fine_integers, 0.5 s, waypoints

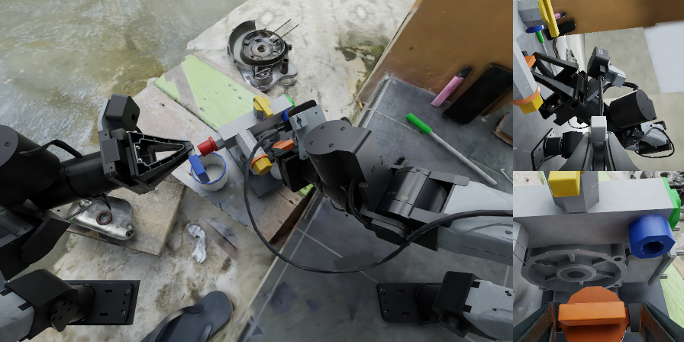R 280 -63 281, 70 40 -59, 49 -87 -1, 56. L 219 105 383, 32 -95 -1, -9 -4 99, 10. Camera 54 0 692, 39 0 -92, 0 -100 0
27960,-6266,28075,-25194,-6550,-12849,5556,21943,10518,38346,15805,1801,3394,992

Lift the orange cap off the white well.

28251,-5807,27386,-25039,-6809,-12834,5616,21959,10602,38329,15769,1876,3400,0
